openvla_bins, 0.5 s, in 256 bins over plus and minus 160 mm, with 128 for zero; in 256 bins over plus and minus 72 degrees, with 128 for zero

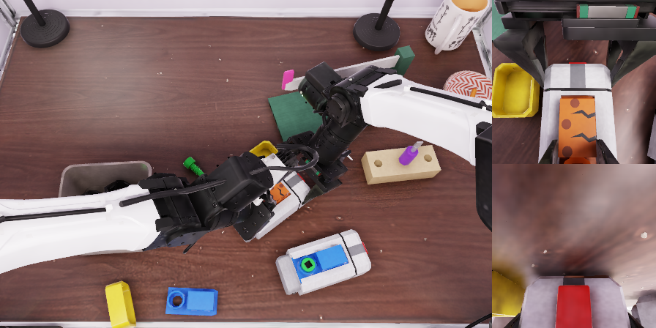R 91 38 738, -44 65 61, 61 72 -33, 74. L 33 60 682, 51 -2 86, 61 72 -34, 29. Camera 723, 0 -43 -90

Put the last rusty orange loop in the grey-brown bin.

128 128 128 128 128 128 87 112 138 122 128 128 128 0
